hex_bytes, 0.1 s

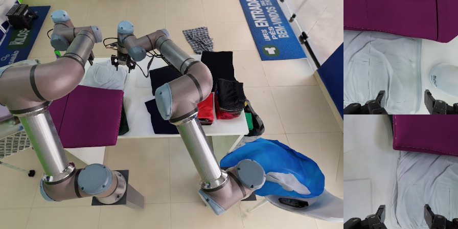R -308 898 814, -26 96 1, -96 -26 4, 67. L -536 873 846, 0 100 -1, -100 0 3, 67. Camera 1011, -1 87 49, 100 1 0

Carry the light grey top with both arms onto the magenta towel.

7FF7EB8487F6800805AF88008008008008008003A8
